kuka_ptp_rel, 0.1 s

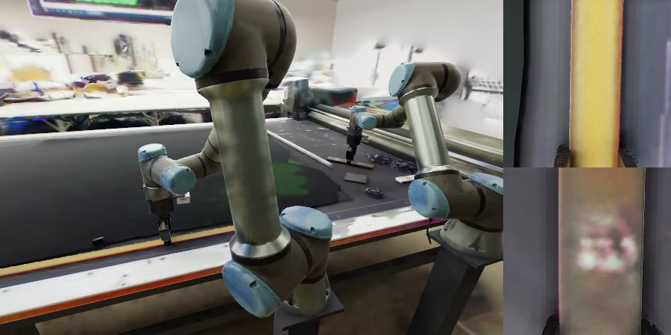R joints 72 -49 83 -125 -90 -56, 711 -393 9, 0 0 -100, -63 78 0, 53. L joints 119 -77 130 -144 -90 -61, 308 630 10, 0 -1 -100, -100 -1 0, 33. Camera -398 555 553, 88 -27 -40, -29 -96 0

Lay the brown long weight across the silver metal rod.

R: GRIP(30.2)
L: PTP_REL {A1 0.02, A2 -0.19, A3 -0.07, A4 0.28, A5 0.01, A6 0.02}
L: GRIP(22.1)
